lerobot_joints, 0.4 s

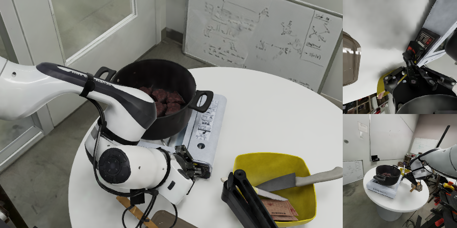R joints 65 80 -53 -120 160 146 -45, 595 -58 68, 68 -13 -73, 64 58 50, 1. Camera 87 -369 941, 53 41 -74, 61 -79 0
{"j1.pos": 64.7, "j2.pos": 79.9, "j3.pos": -53.3, "j4.pos": -120.4, "j5.pos": 160.0, "j6.pos": 146.2, "j7.pos": -44.6, "grip.pos": 1}

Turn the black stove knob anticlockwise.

{"j1.pos": 66.2, "j2.pos": 81.0, "j3.pos": -51.2, "j4.pos": -119.3, "j5.pos": 162.1, "j6.pos": 148.7, "j7.pos": -43.8, "grip.pos": 0}
